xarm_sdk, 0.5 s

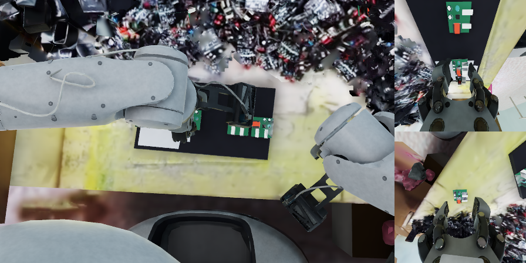R 233 -297 35, 1 0 -100, 73 69 1, 58. L 304 -39 42, 1 -1 -100, -100 8 -1, 37. Camera 157 -201 942, 13 16 -98, 3 -99 -16
right.set_servo_cartesian([233.1, -297.5, 35.3, 179.5, 0.2, 133.3])
right.set_gripper_position(407)
left.set_servo_cartesian([304.5, -38.9, 42.4, -179.6, -0.5, -94.4])
left.set_gripper_position(261)

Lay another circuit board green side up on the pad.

right.set_servo_cartesian([231.1, -298.0, 13.6, 179.8, 0.1, 133.6])
right.set_gripper_position(167)
left.set_servo_cartesian([302.8, -39.3, 24.2, -179.9, -0.1, -94.1])
left.set_gripper_position(375)
